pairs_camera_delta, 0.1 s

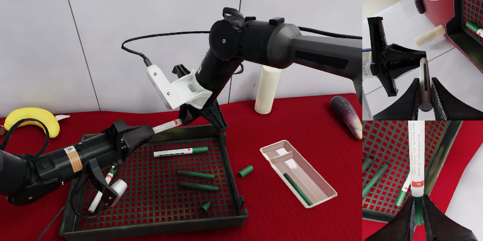R 11 -6 600, -32 53 78, -52 -79 32, 8. L -69 27 555, 79 -31 52, -35 48 81, 13. Camera 570, -3 -73 -69

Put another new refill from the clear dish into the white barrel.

R: position x=+0 y=-1 z=+3 rotation rx=+0.0 ry=+0.9 rz=+0.3 grip=-8 | L: position x=+0 y=+0 z=+0 rotation rx=-0.1 ry=+0.0 rz=+0.0 grip=-13
